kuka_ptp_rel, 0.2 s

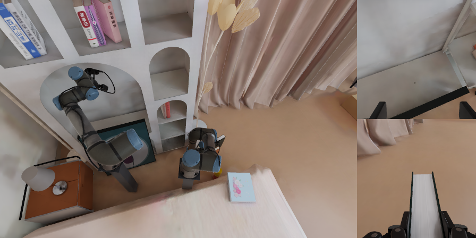R joints -93 -213 -57 47 50 30, 565 -637 289, 53 -68 -50, -78 -62 1, 40. L joints -46 -54 -111 -84 73 40, 373 375 1215, 46 1 -89, 2 -100 0, 88. Camera -476 -264 2142, 57 5 -82, 9 -100 0

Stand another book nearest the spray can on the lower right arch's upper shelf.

R: PTP_REL {A1 -1.54, A2 5.89, A3 -7.48, A4 1.73, A5 5.95, A6 -4.34}
R: GRIP(0.0)
